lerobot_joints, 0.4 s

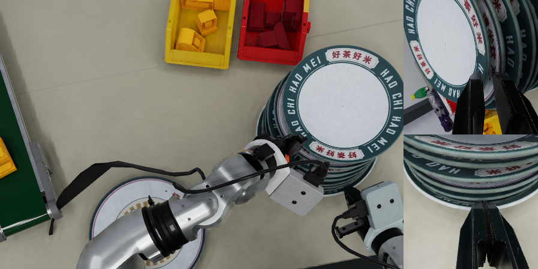R joints 2 -34 -31 -24 21 52 38, 289 -265 50, 85 24 -47, 28 -96 0, 0. L joints -87 4 -57 22 28 15 -52, 346 -173 138, 43 -63 -65, -38 53 -76, 11. Camera 79 -9 914, 36 -3 -93, -10 -100 0
{"right_j1.pos": 2.4, "right_j2.pos": -34.2, "right_j3.pos": -31.3, "right_j4.pos": -23.9, "right_j5.pos": 20.9, "right_j6.pos": 52.4, "right_j7.pos": 38.2, "right_grip.pos": 0, "left_j1.pos": -86.7, "left_j2.pos": 3.6, "left_j3.pos": -56.5, "left_j4.pos": 22.4, "left_j5.pos": 28.3, "left_j6.pos": 14.7, "left_j7.pos": -52.0, "left_grip.pos": 13}

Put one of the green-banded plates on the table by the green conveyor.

{"right_j1.pos": 2.3, "right_j2.pos": -34.1, "right_j3.pos": -31.1, "right_j4.pos": -23.6, "right_j5.pos": 21.1, "right_j6.pos": 53.1, "right_j7.pos": 38.3, "right_grip.pos": 0, "left_j1.pos": -86.8, "left_j2.pos": 2.3, "left_j3.pos": -56.8, "left_j4.pos": 25.3, "left_j5.pos": 28.5, "left_j6.pos": 13.5, "left_j7.pos": -50.7, "left_grip.pos": 13}
